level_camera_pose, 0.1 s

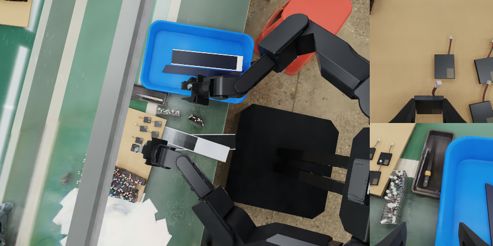R -4 1004 171, -74 67 2, 4 1 100, 45. L -155 1069 -39, -55 82 16, 26 -1 97, 23. Camera 1133, 0 100 6, 100 0 0
R499751293426567502504501600045 L461767240445582516526499597023

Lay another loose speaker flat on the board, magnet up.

R499751293426568502504501600045 L454775238447584512522500598021
